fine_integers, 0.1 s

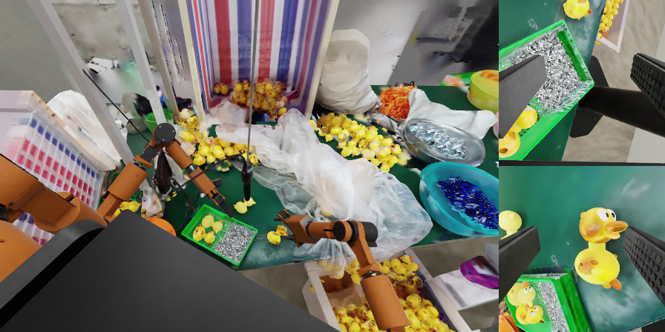R 475 116 53, 24 50 -83, -29 -78 -56, 70. L 383 282 161, -6 -71 -70, -40 -62 67, 71. Base. Head 29 48. Camera 49 29 865, 59 31 -75, 48 -88 1
47533,11554,5264,-25192,4786,-2046,7045,38269,28223,16110,22908,-5073,1319,7072,0,0,0,5049,8369

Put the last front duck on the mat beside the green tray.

46630,9580,8214,-25155,4899,-2002,7228,38270,28216,16097,22909,-5080,1320,7257,-7,-1,2,5048,8363
